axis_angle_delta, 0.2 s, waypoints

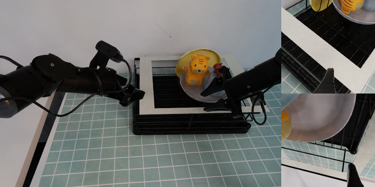R 333 -148 185, 20 58 -79, -97 2 -23, 43. L 347 74 240, 42 -66 -62, -77 -62 13, 73. Camera 19 34 577, 67 3 -74, 0 -100 -4

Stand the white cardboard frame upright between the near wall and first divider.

right position: -0.2 0.4 0.1; rotation: 0.32 0.86 0.39 1.2; gripper: 4.4
left position: -3.2 2.0 -0.1; rotation: -0.41 -0.18 -0.89 4.4; gripper: 7.4
